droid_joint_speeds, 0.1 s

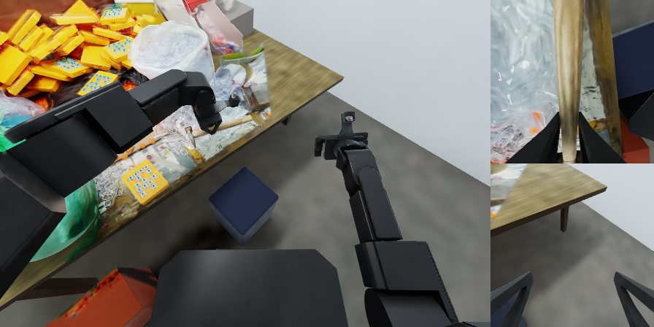R joints -6 9 1 -85 -1 0 35, 608 -271 71, 83 -9 -55, -1 -99 14, 99. L joints 54 -17 -64 48 45 -37 -70, 646 128 63, 4 -5 -100, -91 -40 -1, 21. Torso joints 200. Base. Camera 221 27 584, 49 -2 -87, -1 -100 2

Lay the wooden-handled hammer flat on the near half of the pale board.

[0.00, 0.00, 0.00, 0.00, 0.00, 0.00, 0.00, 0.01, -0.01, 0.31, 0.14, -0.24, 0.00, 0.59, -0.04, 1.00, 0.000, 0.000, 0.000, 0.00]
